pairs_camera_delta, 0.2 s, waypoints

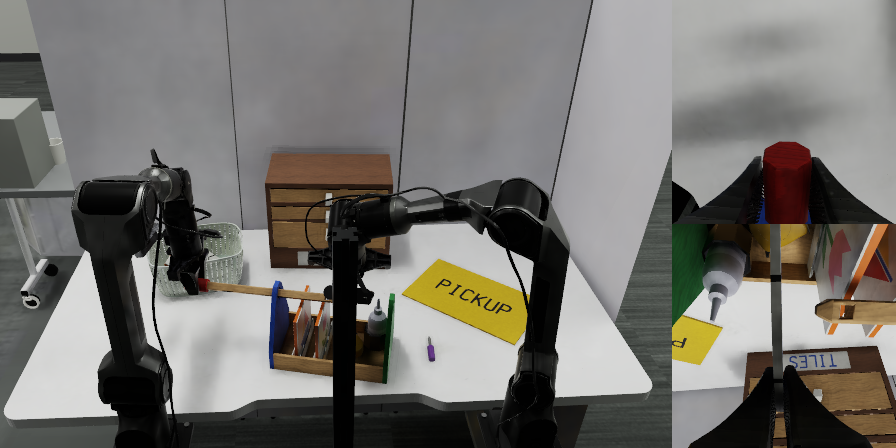R 26 95 1125, 4 44 90, -100 -5 7, 4. L -275 117 1184, 9 85 52, 18 -52 83, 25. Camera 870, 0 -84 -54

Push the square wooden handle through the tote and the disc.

R: position x=+0 y=+0 z=+0 rotation rx=+0.0 ry=+0.0 rz=+0.1 grip=-4 | L: position x=+6 y=+1 z=-1 rotation rx=+0.1 ry=-0.1 rz=-0.1 grip=-25
